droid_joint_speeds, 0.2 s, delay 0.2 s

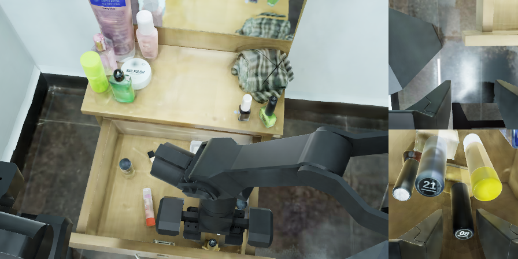R joints 8 120 63 -39 -15 69, 64 -72 -59, -28 0 -96, 1 -100 0, 25. L joints -30 72 51 -71 -8 -97, 2 201 100, 14 1 -99, 1 -100 -1, 32. Camera -75 -60 684, 43 6 -90, 14 -99 0

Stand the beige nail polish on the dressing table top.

[0.00, -0.02, -0.03, 0.04, 0.00, 0.03, 0.92, 0.00, 0.00, 0.00, 0.00, 0.00, 0.00, 0.61]
